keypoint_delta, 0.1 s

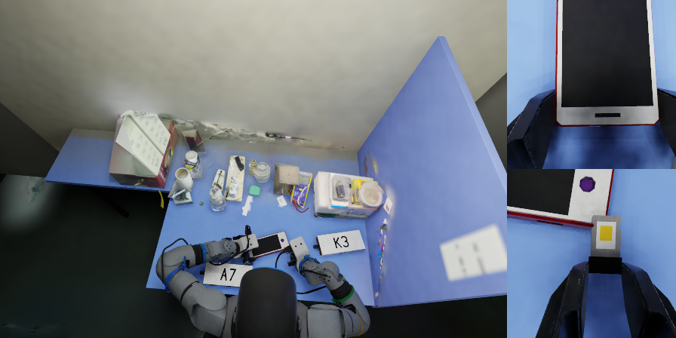R 170 980 191, -17 86 48, 92 -3 39, 23. L 10 1011 220, 61 78 16, 27 -1 -96, 69. Camera 1026, 1 87 50, 100 -2 0

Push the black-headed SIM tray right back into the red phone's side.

R483504483512499506495501494 L500500500496500511502500489
